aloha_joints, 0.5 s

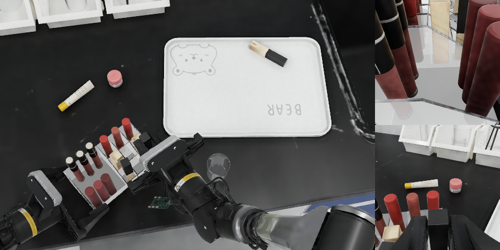R joints 53 109 -48 37 -40 -20, 353 25 129, 85 44 -30, 47 -88 3, 16. L joints 10 118 -28 73 -63 -9, 312 167 27, 47 -78 -41, -85 -52 1, 93. Camera 0 8 968, 41 -7 -91, -17 -99 0
[0.176, 2.067, -0.497, 1.266, -1.095, -0.153, 0.95, 0.919, 1.898, -0.837, 0.651, -0.707, -0.345, 0.17]

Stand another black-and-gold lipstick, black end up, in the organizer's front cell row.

[0.176, 2.067, -0.497, 1.266, -1.095, -0.153, 0.87, 0.924, 2.004, -0.848, 0.620, -0.764, -0.287, 0.01]
